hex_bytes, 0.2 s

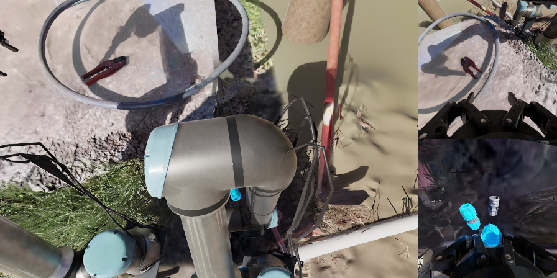R -69 950 216, -2 97 26, -100 0 -6, 46. L -698 472 519, 34 94 8, -17 14 -97, 88. Camera 1033, -10 90 41, 99 11 0

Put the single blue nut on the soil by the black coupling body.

8047FD803800800800EDA800800800800800800000
